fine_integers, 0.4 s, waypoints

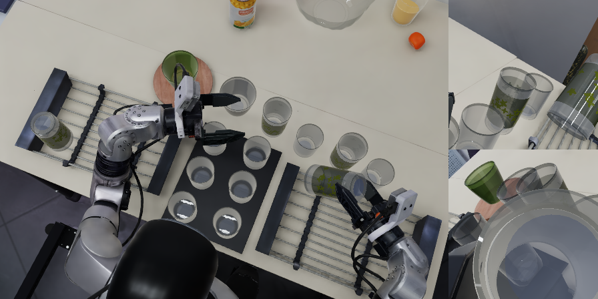R 309 -215 175, 61 78 -13, 64 -58 -51, 56. L 331 26 241, 44 -90 1, -84 -40 36, 81. Camera 41 -69 1020, 27 11 -95, 38 -93 0
30881,-21549,17497,-18366,-3429,-12215,5568,33149,2625,24119,16000,-6283,12712,8146

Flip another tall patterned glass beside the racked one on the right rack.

29641,-32935,14538,-23364,-5696,-12070,1516,38759,-58,17534,21346,-8410,11973,8246
